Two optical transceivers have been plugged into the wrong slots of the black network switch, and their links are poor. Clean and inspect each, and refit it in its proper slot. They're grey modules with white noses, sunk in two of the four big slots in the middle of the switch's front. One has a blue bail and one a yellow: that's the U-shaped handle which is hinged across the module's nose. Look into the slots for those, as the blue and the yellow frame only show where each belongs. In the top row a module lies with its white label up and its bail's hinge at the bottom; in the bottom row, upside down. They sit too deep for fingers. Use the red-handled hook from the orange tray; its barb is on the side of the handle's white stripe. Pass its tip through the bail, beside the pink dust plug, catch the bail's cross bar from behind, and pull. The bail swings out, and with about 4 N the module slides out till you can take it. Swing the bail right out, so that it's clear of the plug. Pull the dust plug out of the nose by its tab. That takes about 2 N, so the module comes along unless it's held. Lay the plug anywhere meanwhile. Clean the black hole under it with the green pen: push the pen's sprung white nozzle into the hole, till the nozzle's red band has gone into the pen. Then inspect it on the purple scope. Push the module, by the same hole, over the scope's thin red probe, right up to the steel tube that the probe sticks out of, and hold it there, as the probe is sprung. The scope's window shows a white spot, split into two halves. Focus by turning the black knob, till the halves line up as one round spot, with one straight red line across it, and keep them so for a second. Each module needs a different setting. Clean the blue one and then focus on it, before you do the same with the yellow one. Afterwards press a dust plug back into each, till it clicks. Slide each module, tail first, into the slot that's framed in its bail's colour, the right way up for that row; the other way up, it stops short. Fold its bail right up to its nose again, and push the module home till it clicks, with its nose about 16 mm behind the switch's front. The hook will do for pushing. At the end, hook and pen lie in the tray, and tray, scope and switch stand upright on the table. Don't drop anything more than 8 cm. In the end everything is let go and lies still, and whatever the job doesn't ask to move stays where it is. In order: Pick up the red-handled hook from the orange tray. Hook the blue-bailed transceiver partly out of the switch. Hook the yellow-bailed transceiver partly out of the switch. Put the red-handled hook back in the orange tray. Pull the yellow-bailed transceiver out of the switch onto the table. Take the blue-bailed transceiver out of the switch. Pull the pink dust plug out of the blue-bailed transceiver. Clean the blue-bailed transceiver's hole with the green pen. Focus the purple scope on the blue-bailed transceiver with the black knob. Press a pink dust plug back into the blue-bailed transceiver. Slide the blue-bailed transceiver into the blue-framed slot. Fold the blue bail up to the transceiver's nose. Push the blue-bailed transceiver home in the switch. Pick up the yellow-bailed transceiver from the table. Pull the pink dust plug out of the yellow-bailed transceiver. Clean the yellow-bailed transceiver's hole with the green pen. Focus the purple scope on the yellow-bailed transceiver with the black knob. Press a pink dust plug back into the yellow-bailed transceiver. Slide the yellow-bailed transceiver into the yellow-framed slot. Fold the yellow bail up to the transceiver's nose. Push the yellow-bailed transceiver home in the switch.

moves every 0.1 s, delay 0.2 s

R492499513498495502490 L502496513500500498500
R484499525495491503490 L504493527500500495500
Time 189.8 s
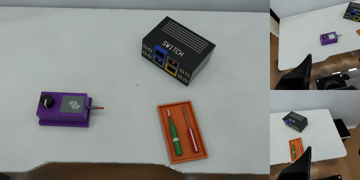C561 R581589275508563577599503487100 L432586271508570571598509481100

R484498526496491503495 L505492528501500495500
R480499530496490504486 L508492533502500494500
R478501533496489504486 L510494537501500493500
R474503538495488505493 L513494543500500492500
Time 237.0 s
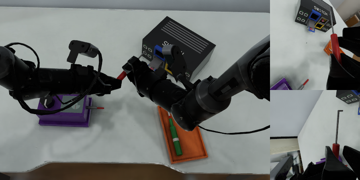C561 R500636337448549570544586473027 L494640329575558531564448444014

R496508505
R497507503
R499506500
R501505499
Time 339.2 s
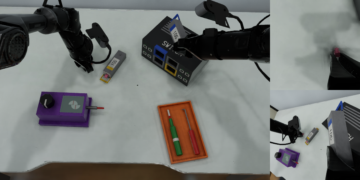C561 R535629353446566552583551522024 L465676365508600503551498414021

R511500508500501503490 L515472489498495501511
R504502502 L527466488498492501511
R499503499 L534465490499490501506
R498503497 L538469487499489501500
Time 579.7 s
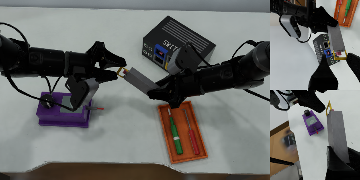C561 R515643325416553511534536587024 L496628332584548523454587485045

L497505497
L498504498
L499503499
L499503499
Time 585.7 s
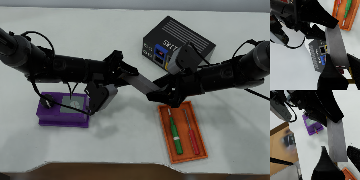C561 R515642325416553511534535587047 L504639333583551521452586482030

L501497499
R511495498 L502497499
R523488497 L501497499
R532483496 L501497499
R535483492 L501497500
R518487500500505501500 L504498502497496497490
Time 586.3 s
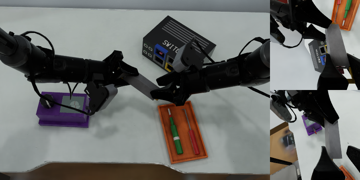C561 R520639326416553512534533588047 L504639333583551521452586482030

R502492509503510502500 L507500503493493496490
R492495520507516502500 L510503506488488494490
R491496527509520500500 L512506507485485493490
R496500529509523498500 L512507509483483493490
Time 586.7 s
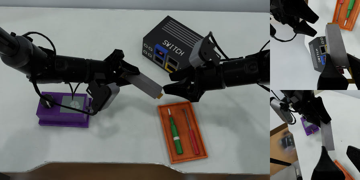C561 R524634328416550521540531586047 L506639334583550523456586475030

R501502528508524496500 L512507510483483493490
R507506525506524494500 L511507511484482492490
R512508522505523492500 L511507511484482492490
R517511517503523490500 L510507511484482492490
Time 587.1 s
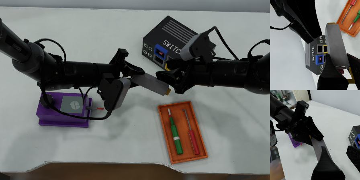C561 R523633339427548548563520575047 L510643335581550530470580449030

R520513513501523489500 L509507510484483492490
R524515507499523488500 L509508509485483492490
R527517503498523488500 L509509509485483492490
R531519497496522487500 L508509508485482492490
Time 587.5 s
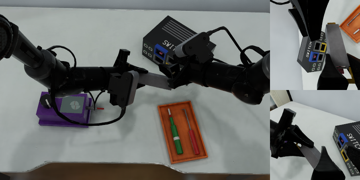C561 R527635343444552564579510561047 L512646337578551536484572432030

R533521492494521487500 L507509508485482492490
R535522486492520486500 L507510507485482492490
R535523481491520486500 L506510507485482492490
R533521477490518487500 L506511506485482492490
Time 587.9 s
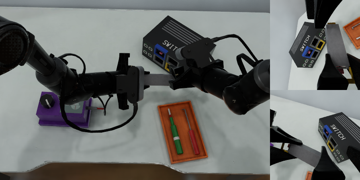C561 R536640342468560573591500541047 L514650338574553542503559420030

R531520475490516488500 L505511506485482492490
R521515481492510492500 L505511505486482491490
R512510487494505496500 L504511504486481491490
R505506492496502498500 L503511504486481491490
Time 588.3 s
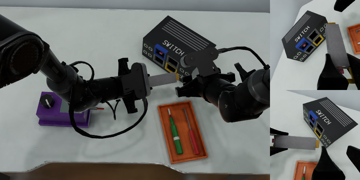C561 R546645337489569572596490524047 L515655338568556547524543413030

R502505493497500499500 L503512503487481492490
R501505493 L503512503487481492490
R502505493 L502513501487481492490
R502505493 L501513501487481491490
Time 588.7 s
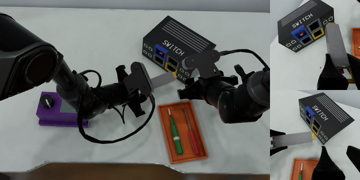C561 R546645336490569571597489524047 L515661337562559551545527415030

R502505493 L501513500488481491490
R502505494 L500514499488481491490
R502505494 L500513499489481492490
R501505494 L501508501493487494490
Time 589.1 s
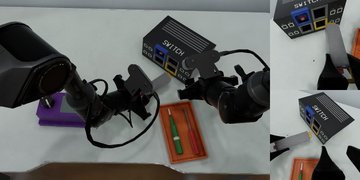C561 R546645336490570571597489524047 L514666336555563555564510424030

R501505494 L504503506496492496490
R502505494 L507499510499495497490
R502505494 L509498511500497497490
R502505494 L510498511500498498490
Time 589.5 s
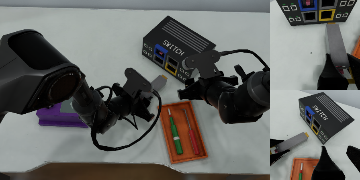C561 R546645336490570571597489524047 L515669336550565556574502432030

R501505494 L510498510500498498490
R501505494 L509498510
R501504495 L508498508500498498490
R501504495 L506498506
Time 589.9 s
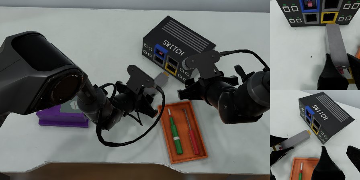C561 R546645336490570571597489524047 L516670338550566557575500434030

R501504495 L504497504
R501504495 L504497504
R501504495 L504496504
R501503496 L504496504
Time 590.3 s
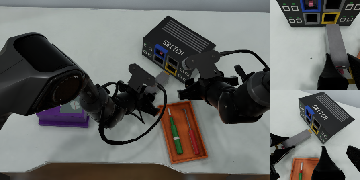C561 R546645336490570571597489524047 L517670339549566557576499435030

R501502497 L504496503
R500501498 L504496504
L504496504
L503496504
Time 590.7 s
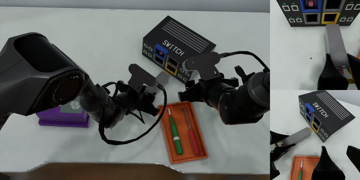C561 R547646335491571570596489524047 L517670339549566557576499435030

L503496504
L503496504
L504496504
L504496504
L503496503
L503497503
L503497503
L503497506
L504497509
L504497510
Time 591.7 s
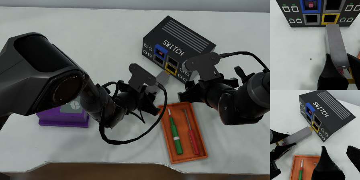C561 R547646335490571570596489524047 L517670339549566557576499435030

L505497511
L505497512
L504497512
L502498509
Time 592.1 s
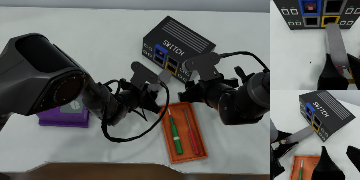C561 R547646335490571570596489524047 L519670341550565557576499435030

L500498507
L499498505
L499498505
L499498505
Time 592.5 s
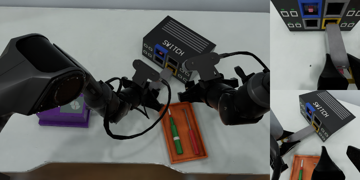C561 R547646335490571570596489524047 L520670342550566557576499435030

L500497506
L499498505
L499498505
L500497505
L500497505
L499497506
L499497506
L500497505
L500497505
L500497505
L500497505
L500497505
L500498505
L500498504
L500499502
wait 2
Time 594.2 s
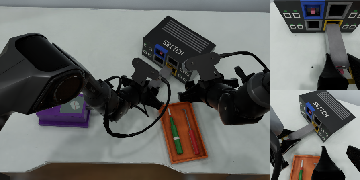C561 R547646335490571570596489524047 L520669343549565558577499436030

L503500499502502502490
L505500499503503504490
L504500499503503503490
L504500498
L503500497
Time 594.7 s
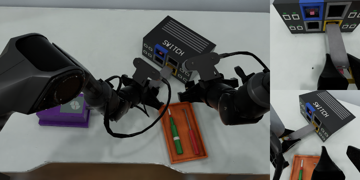C561 R547646335490571570596489524047 L520669344549565558575502434030

L503500497
L503500497
L503500497
L503499497
L504499497
L504499497
L503499497
L503499498
L503499498
L503499498
L503499498
L503499498
L502499498
L502499499
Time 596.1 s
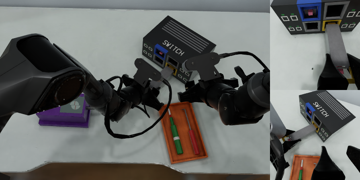C561 R547646335490571570596489524047 L520670343549565558574503433030

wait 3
L501499504
L501499507
L501499508
L500501508
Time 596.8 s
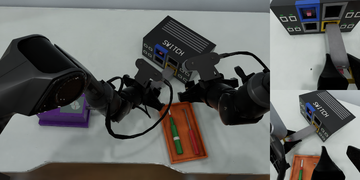C561 R547646335490571570596489524047 L522669344550564558574503433030

L501501509
L502499511
L504497513
L504496512
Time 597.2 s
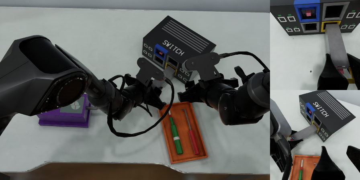C561 R547646335490571570596489524047 L522670344549566557574502433030

L502497511
L501497510
L501497510
L501497510
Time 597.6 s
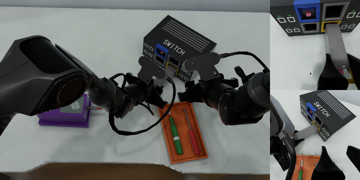C561 R547646335490571570596489524047 L523670345549566556574502433030

L500497509
L500497509
L500497509
L500497509
L500497509
L500497509
L500497509
L500497509
L500497509
L499496508
L498494506
L498495506
L498495507
L499495509
L501496511
L503495513
L504495515
L504495514
L502496513
L500496512502498499490
L500496511502498499490
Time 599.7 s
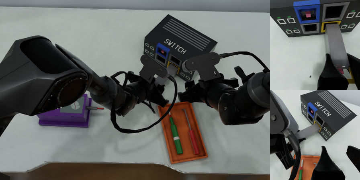C561 R547646335490571570596489524047 L524670346549567556574502432030

L500496511
L500496511502498498490
L500496511502498498490
L500496511502498498490
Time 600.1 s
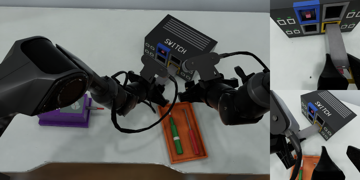C561 R547646335490571570596489524047 L524670346549567556573503432030

L500496510
L500496510
L500496511
L500496511
L500496510
L499496508502498498490
L498496506502499498490
L498496507502498498490
L498496507502498498490
L499496509
L500497511
L501497513
L502496515502498498490
L502496514
L500496513
L499497512
L499496511
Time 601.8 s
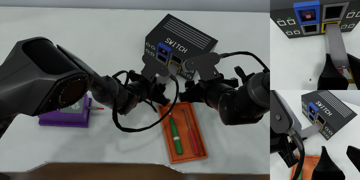C561 R547646335490571570596489524047 L525670347549566557573503432030

L499496511
L499497511
L499497511
L498496511
L498496511
L498497511
L498497511
L499496511
L499496511
L497497503501496498490
L496497496501494497490
L496497496501494497490
L495499491501494498490
L496499489501495498490
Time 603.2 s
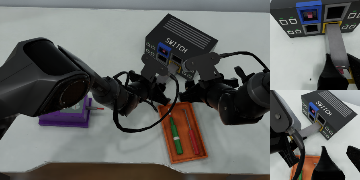C561 R547646335490571570596489524047 L524670346548565559577502436030

L496498489501495498490
L497497492501496498490
L499496499502497499490
L501496505
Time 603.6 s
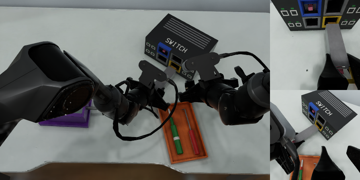C561 R547646335490571570596489524047 L523671342546565561580501440030

L501496506
L503496508
L503497509
L502499507
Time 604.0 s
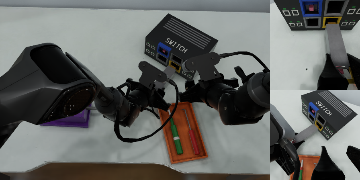C561 R547646335490571570596489524047 L524670343545564563581501441030

L499501504
L497501503
L497501503
L497501503
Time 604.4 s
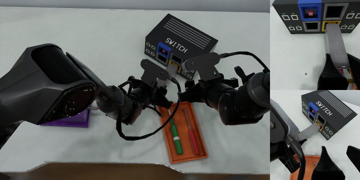C561 R547646335490571570596489524047 L525669345545563563581501441030

L497501502
L497501503
L497501502
L497501502
L497501502
L497501503
L497501502
L497501502
L497501502
L497501502
L497501502
L497501502
L498501502
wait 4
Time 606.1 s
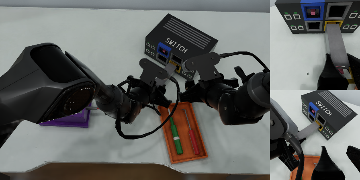C561 R547646335490571570596489524047 L524670345545563563581501441030

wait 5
L502499499499502501490
L503499499498504501490
L502499500498503501490
L502497501
L502495501
L502495501
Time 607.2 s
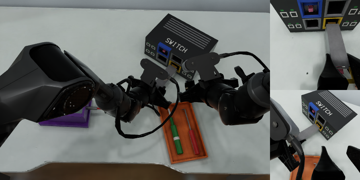C561 R547646335490571570596489524047 L524671345545566560579502439030

L502494502
L502494502
L502494502
L502494502
L502494502
L502495502
L501495501
L501497501
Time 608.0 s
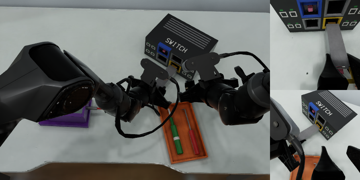C561 R547646335490571570596489524047 L524671345546566560579502439030

L501498501
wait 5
L502498503
L503498505
L503498505
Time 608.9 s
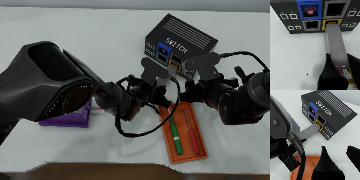C561 R547646335490571570596489524047 L525670345546565560579501438030

L503499505
L503501506
L504501507
L505500509
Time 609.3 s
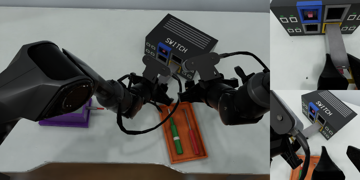C561 R547646335490571570596489524047 L526669346546566559579500439030

L504500506
L502500504
L501500502
L501500502
